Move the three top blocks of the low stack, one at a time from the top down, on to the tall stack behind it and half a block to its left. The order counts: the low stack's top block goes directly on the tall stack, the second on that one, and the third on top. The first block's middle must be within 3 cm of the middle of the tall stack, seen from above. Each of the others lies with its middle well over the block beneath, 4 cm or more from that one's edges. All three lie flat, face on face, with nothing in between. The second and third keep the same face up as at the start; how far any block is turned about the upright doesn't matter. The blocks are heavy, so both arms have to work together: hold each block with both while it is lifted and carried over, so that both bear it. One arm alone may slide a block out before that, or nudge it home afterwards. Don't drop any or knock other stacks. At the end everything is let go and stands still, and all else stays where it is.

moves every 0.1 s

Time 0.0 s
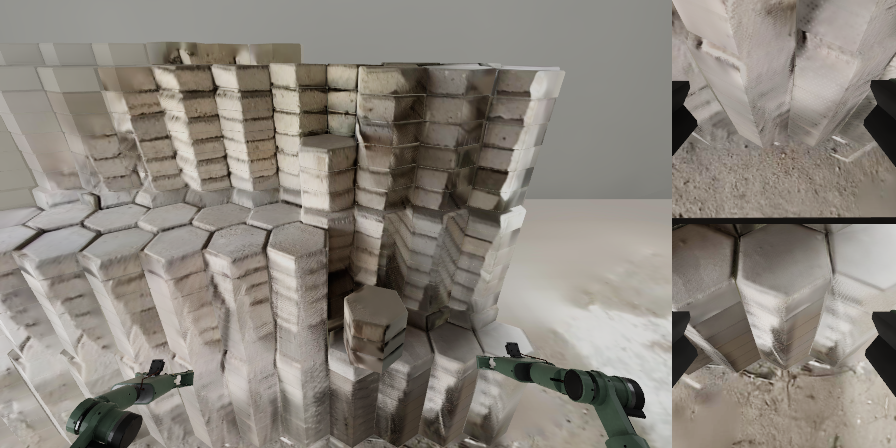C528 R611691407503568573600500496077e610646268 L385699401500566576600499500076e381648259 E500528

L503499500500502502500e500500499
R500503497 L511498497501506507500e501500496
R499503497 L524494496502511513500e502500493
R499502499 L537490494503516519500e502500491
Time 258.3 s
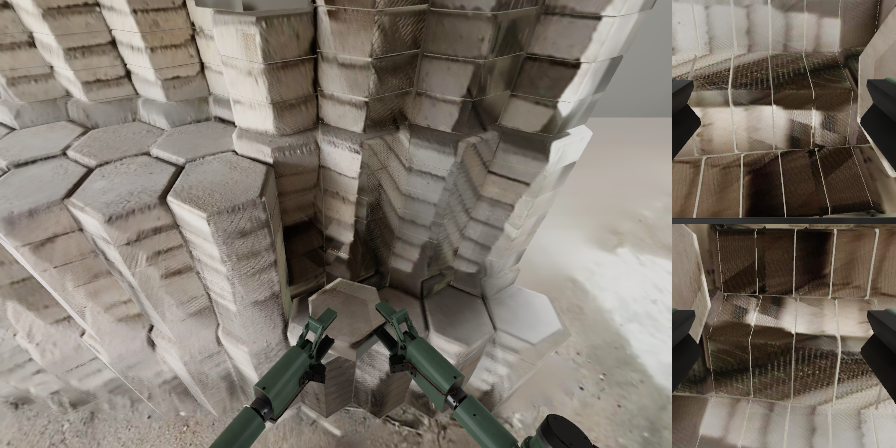C541 R522646348446512583493401510074e638635246 L500645343556512582493599491074e388639231 E496542

R500518500e500517499 L500517500e500518500
R500518500e500517499 L500518500e500518500
R500517500e501517500 L500518500e500518500
R500517500e501517500 L500517500e501518500
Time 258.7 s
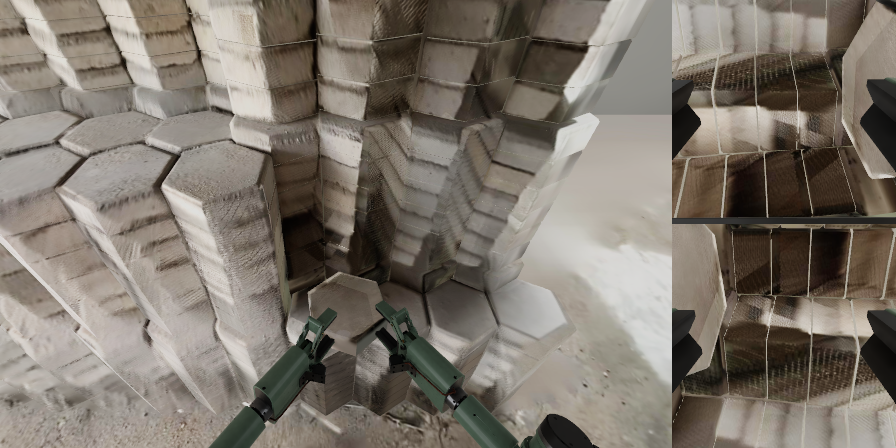C542 R519649346446512583493401510074e636639245 L497649342556512582493599490074e386643229 E496542

R500518499e501517500 L500517500e501518500
R500518500e501517500 L500518500e500518500
R500518500e500517500 L500518500e500518500
R500517500e500517500 L500518500e500518500
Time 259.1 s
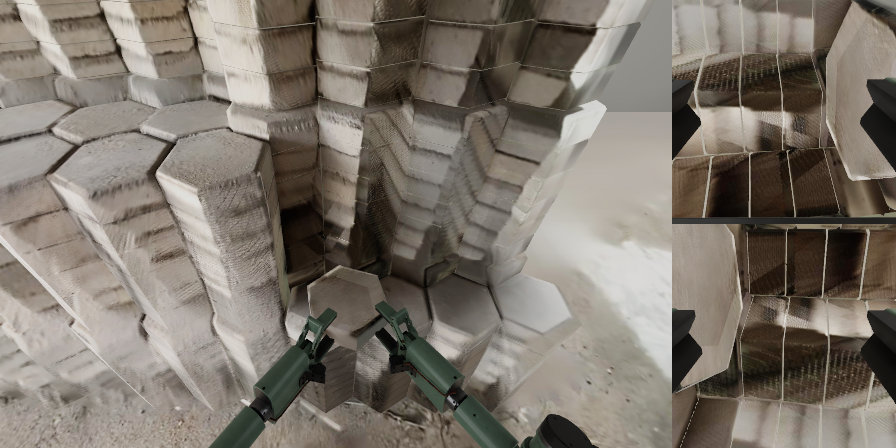C542 R519653347446512583493401510074e635642245 L497652342556512582493599490074e385646230 E496542

R500517500e500518500 L500518500e500518500
R500518500e500517500 L500517499e500518500
R500518500e500517500 L500517500e500517500
R500517500e500517500 L500518500e501518500
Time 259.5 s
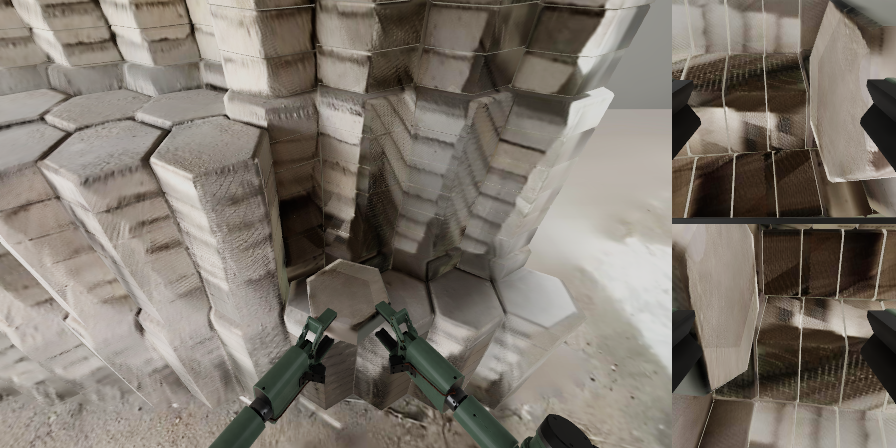C541 R519650345445512583493401510074e638640244 L498650340555512583494599490074e387644226 E496542

R500518500e500518500 L500518500e500518501
R500518500e500517500 L500518500e500518501
R500518500e500517500 L500517500e501518500
R500517500e500517500 L501517500e501518500
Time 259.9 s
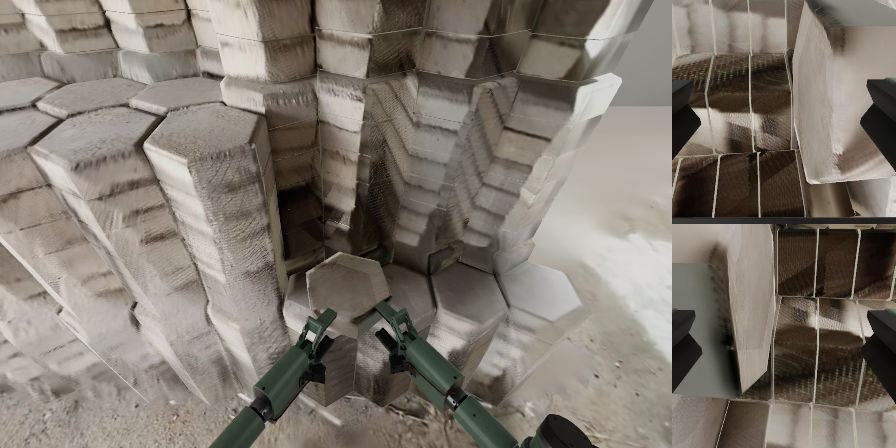C541 R521646350446512583493401510074e638636249 L499646345556512582494599490074e388640232 E496542

R500517500e500517500 L501518500e501518501
R500518500e500517500 L500517500e500518500
R500518500e500518500 L500518500e500518500
R500517500e500517500 L500518500e500518500
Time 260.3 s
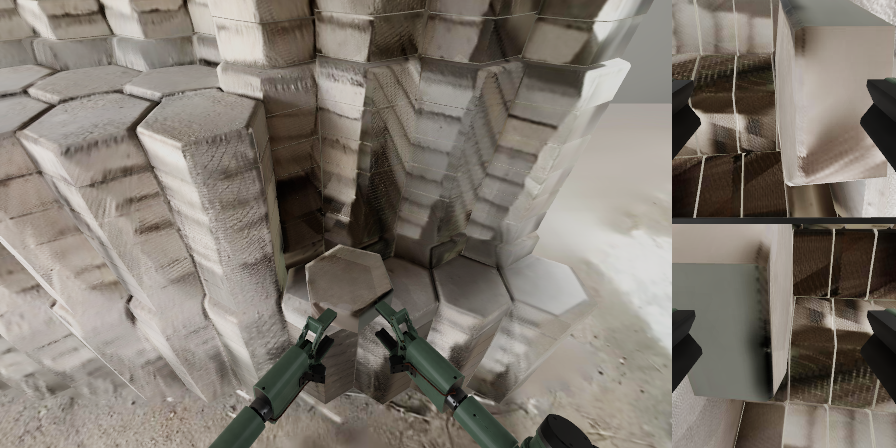C542 R520652344445512583493401510074e638642243 L498652339555512582494599490074e387646226 E496542

R500517500e500517500 L500518500e500517500
R500518500e500517500 L500517500e500518500
R500518500e500518500 L499517500e500518500
R500512500e500512500 L500512500e500512500
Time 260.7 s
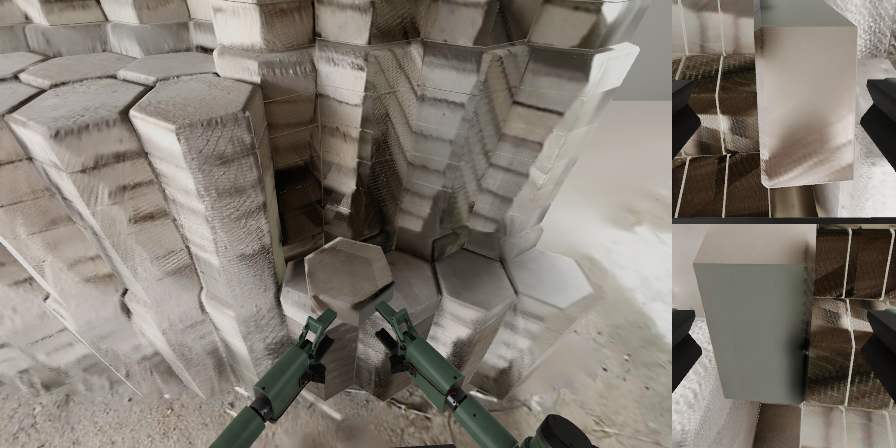C542 R521649345445512583493401510074e639638244 L499648340555512582494599490074e388642227 E496542

R500505500e500505500 L500506500e501506500
R500503500e500503500 L500503500e500503500
R500503500e500504500 L500503500e500504500
R500503500e500505500 L500502500e501505500
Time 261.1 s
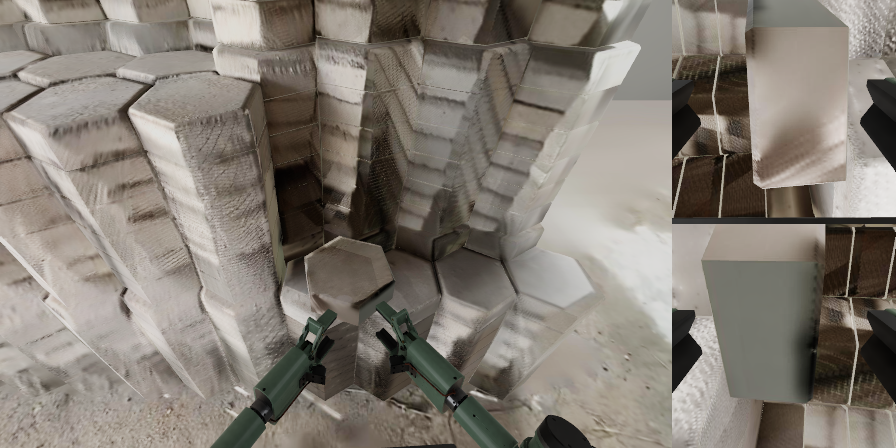C541 R523647347446512584493401510074e640636245 L501647342556512582493599491074e389640230 E496542

R500503500e500506500 L500503500e501506500
R500504500e500505500 L500504500e500505500
R500503500e500504500 L500502500e500504500
R500502500e500505500 L500502500e501505500
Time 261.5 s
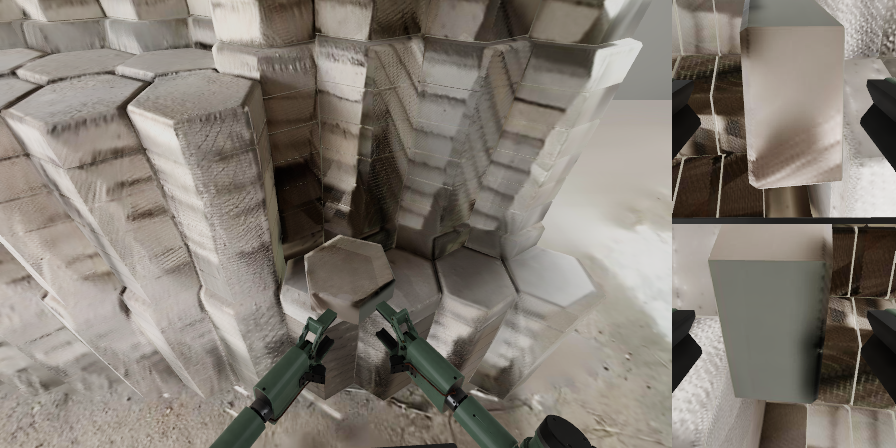C541 R523647347446512584493401510074e640636245 L501646342556512582493599491074e389640230 E496542

R499503499e500506500 L500503500e501506500
R499504499e500504500 L500504500e500504501
R500503500e501503499 L500503500e500503501
R500502500e501504500 L500503500e501504500
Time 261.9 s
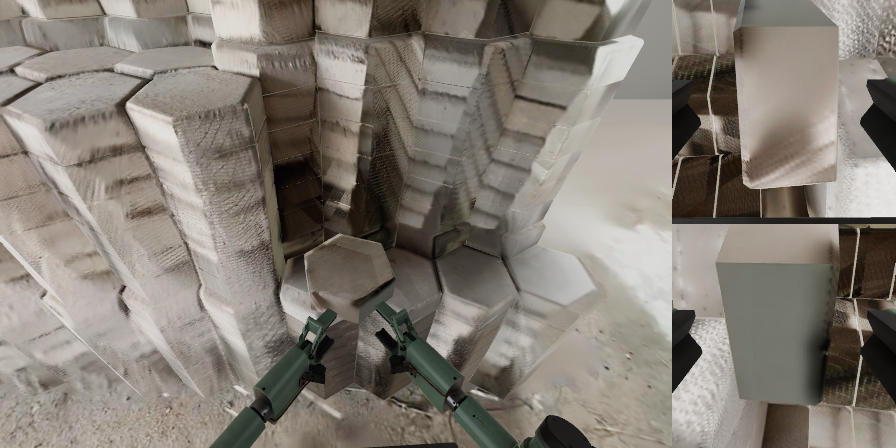C541 R523647347446512583493401510074e640636245 L501646342556512582494599490074e389640230 E496542

R500503500e501505500 L500503500e501505500
R500503500e501506499 L501503500e501506500
R500502500e501503499 L500502500e501504500
Re501501500 Le500502500
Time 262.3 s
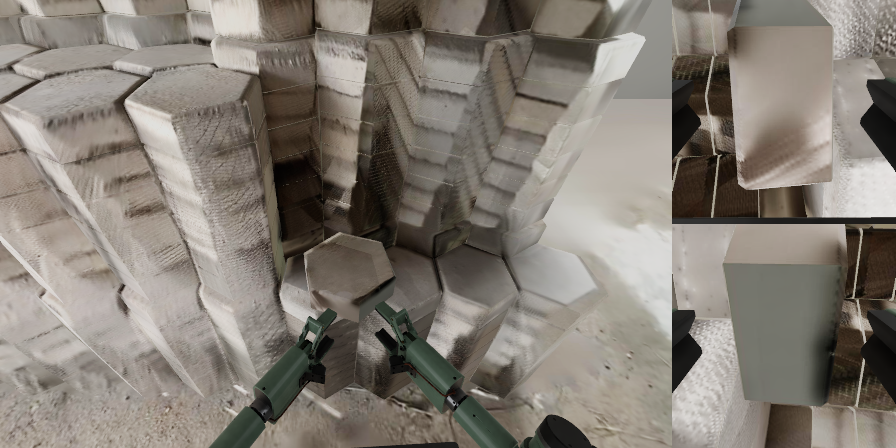C541 R517647347446512583493401510074e634637246 L495647342556512582493599490074e384640230 E496542

Re501501500 Le500502500
Re501501500 Le501502501
Re501501499 Le501502500
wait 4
R498501504500499500500 L504500505499499501500
R495501508499498499500 L508500509
R494499509498498499500 L509500510498499500500e506504518
R495499508498498499500 L508500510498499501500e502505523
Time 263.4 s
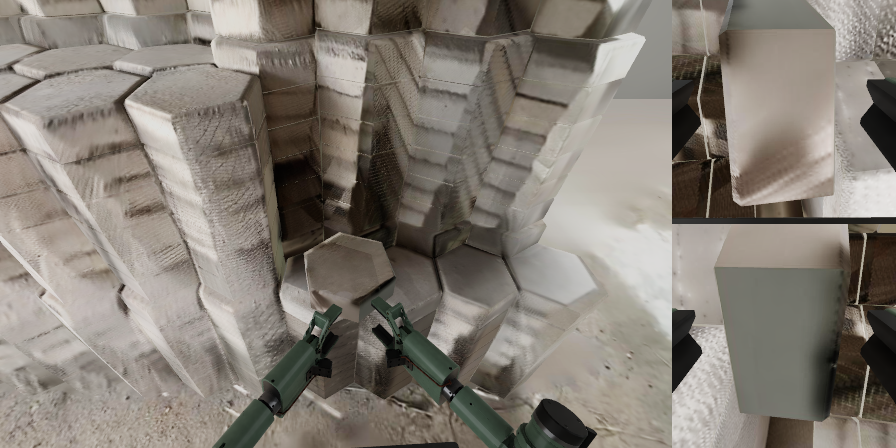C541 R515647350444514581492401512074e635637253 L498647345554515583492599488074e387641233 E496542

R495499508499498499500 L509499510498500501500
R495499509498498499500 L509499511498500501500
R495499508498498499500 L509499511498499500500
R495499508499498499500e499500513 L508499510498499500500e501503527
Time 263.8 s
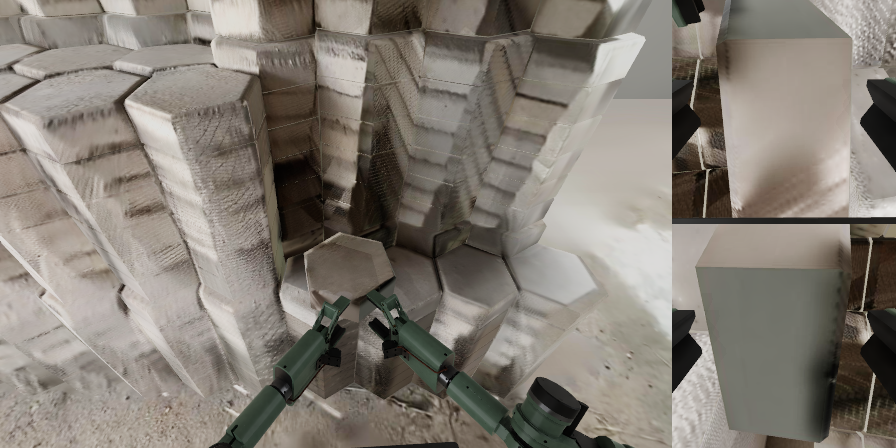C541 R512646353441517579489402514074e636637262 L501647350553518583491598485074e391642239 E496542

R497500505e498501505 L505500506e493502529
R497500504499499500500 L504501506500500501500
R496502505 L505502506499499501500
R497502506499499499500 L505503506
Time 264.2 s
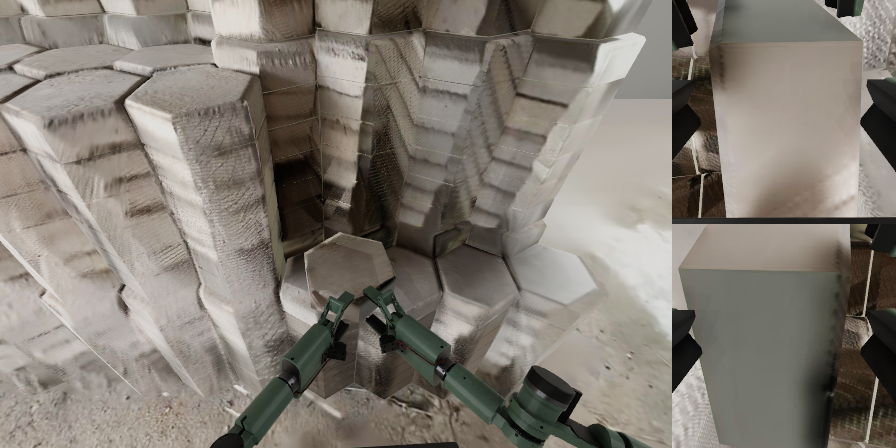C541 R511646355440518578489402514074e636637265 L503647352552519583490598483074e391642247 E496542

R497502505 L505501506499500501500e498500524
R498501504499499500500 L504501504e494500526
R499503501 L502502503
R499505501e498502492 L500505501
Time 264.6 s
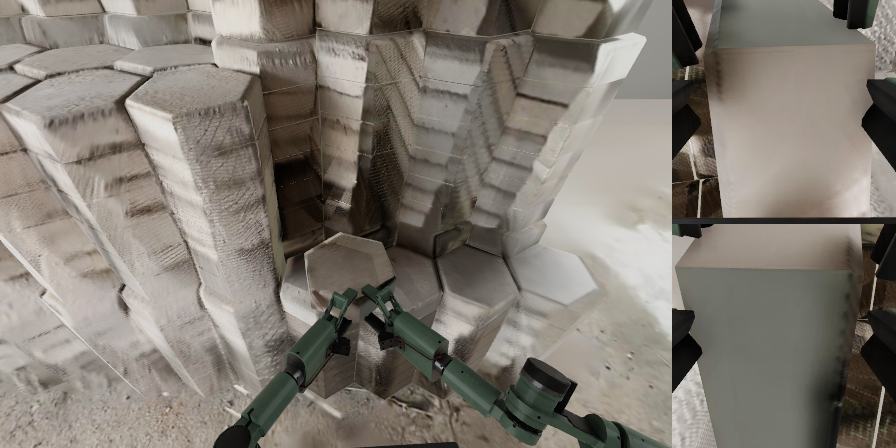C541 R510647357440520577488402515074e636636268 L505647354552520583489598483074e390642254 E496542

R499506501e496503490 L500506501
R500506500 L501505501e494499515
R500504500501500501500 L501504501501500499500e492499517
R499504501502500502500 L500504502503500499500
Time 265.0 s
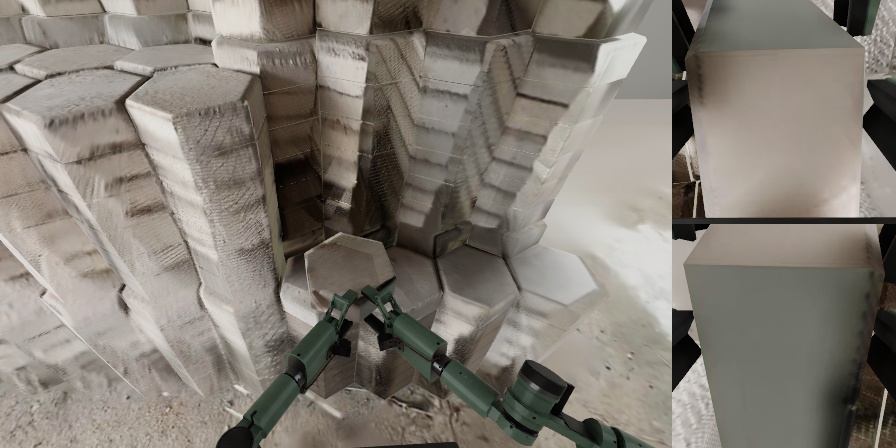C541 R510648357439517577489402514075e634637264 L505649355553518583490598485074e388642258 E496542

R498503502504500503500 L501503502505500498500
R498502503506500504500 L502501503506500497500
R498502502506500505500 L502500503507500497500e495498517
R498502500504500503500 L501501502505500498500e495498516
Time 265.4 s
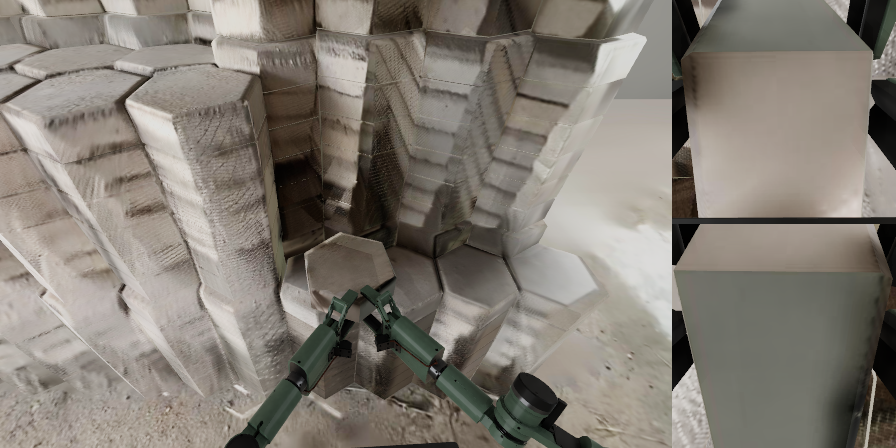C541 R509648358438507578495400506076e628639252 L506649356553508584496600493075e387641262 E496542

R498501501504500502500 L501500503505500498500
R498500502505500504500 L502500503506500497500
R498501502505500504500 L502500504506500498500
R499501501503500502500 L501500502503500499500
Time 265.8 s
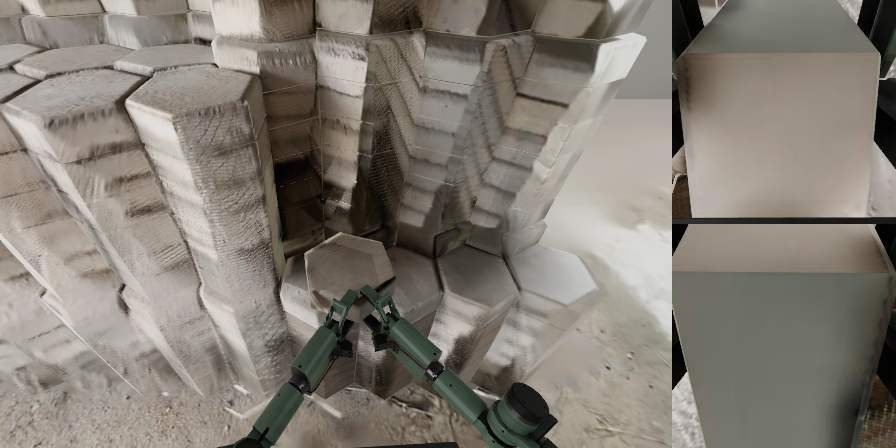C541 R508648359438499578500400499076e615640238 L507648357553500585500600500075e387641266 E496542

hold
R500500499500500500485 L500499500500500500485e498499508
R500498500500500500485 L500498500500500500485e497499508
R500499500500501500489 L500499501500500500488
